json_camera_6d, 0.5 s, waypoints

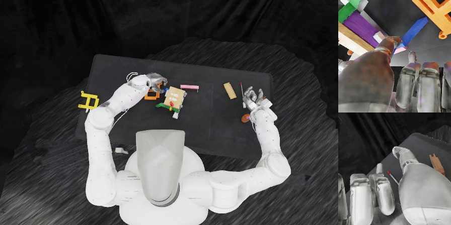R 516 -139 1250, 43 -86 28, 87 32 -36, 36, tips -47 -73 199, -45 -119 200, -24 -78 98, -3 -82 92, 18 -87 80. L -36 -155 1313, 34 34 88, 25 -93 27, 32, tips -46 73 197, -45 112 197, -25 75 101, -5 78 96, 15 80 86. Camera 1288, -1 -30 -96
{"right": {"position": [0.516, -0.139, 1.250], "rotation": [-0.220, -0.399, -0.890, 0.875, 0.323, -0.361], "gripper": 0.036, "thumb": [-0.047, -0.073, 0.199], "index": [-0.045, -0.119, 0.200], "middle": [-0.024, -0.078, 0.098], "ring": [-0.003, -0.082, 0.092], "little": [0.018, -0.087, 0.080]}, "left": {"position": [-0.036, -0.155, 1.313], "rotation": [-0.907, -0.130, 0.400, 0.251, -0.930, 0.268], "gripper": 0.032, "thumb": [-0.046, 0.073, 0.197], "index": [-0.045, 0.112, 0.197], "middle": [-0.025, 0.075, 0.101], "ring": [-0.005, 0.078, 0.096], "little": [0.015, 0.080, 0.086]}}

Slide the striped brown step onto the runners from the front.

{"right": {"position": [0.578, -0.075, 1.263], "rotation": [0.084, -0.432, -0.898, 0.835, 0.523, -0.173], "gripper": 0.036, "thumb": [-0.047, -0.073, 0.199], "index": [-0.045, -0.120, 0.200], "middle": [-0.024, -0.078, 0.098], "ring": [-0.003, -0.082, 0.092], "little": [0.018, -0.087, 0.080]}, "left": {"position": [-0.036, -0.155, 1.313], "rotation": [-0.907, -0.129, 0.400, 0.251, -0.930, 0.269], "gripper": 0.034, "thumb": [-0.045, 0.073, 0.197], "index": [-0.045, 0.112, 0.197], "middle": [-0.025, 0.075, 0.101], "ring": [-0.005, 0.078, 0.096], "little": [0.015, 0.081, 0.086]}}
